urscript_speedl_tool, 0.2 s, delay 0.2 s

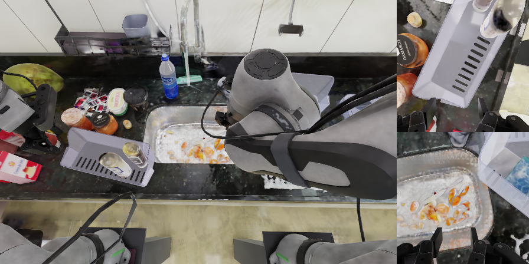R 116 553 315, 3 98 21, 98 1 -19, 44. L -446 511 248, 2 100 -1, 23 -1 -97, 62. Camera 863, -1 88 47, 100 1 0

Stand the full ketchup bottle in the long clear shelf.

speedl(in_tool([0.000, 0.000, 0.000, 0.00, 0.00, 0.00]), a=5) # right
rq_move(128) # right
speedl(in_tool([-0.130, -0.076, -0.001, -0.02, -0.01, -0.20]), a=5) # left
rq_move(78) # left
